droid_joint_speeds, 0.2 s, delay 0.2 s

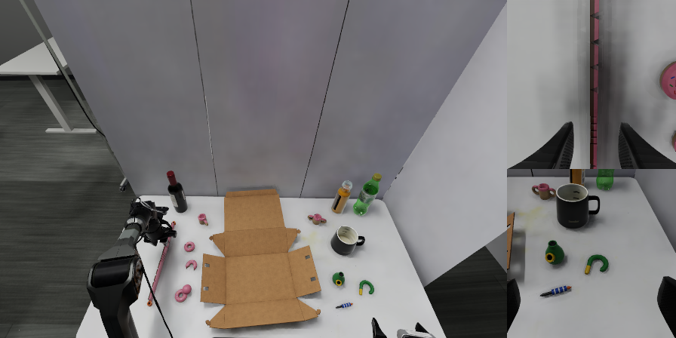R joints -2 1 -23 -6 57 0, 119 -334 225, 87 -10 -49, -9 -100 5, 99. L joints 11 116 -88 1 63 11, 402 394 87, 3 2 -100, 1 -100 -2, 33. Camera -46 32 945, 71 2 -71, 3 -100 1

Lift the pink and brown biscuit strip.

[0.00, 0.00, 0.00, 0.00, 0.00, 0.00, 0.00, 0.01, 0.07, -0.02, 0.00, -0.04, 0.01, 0.68]
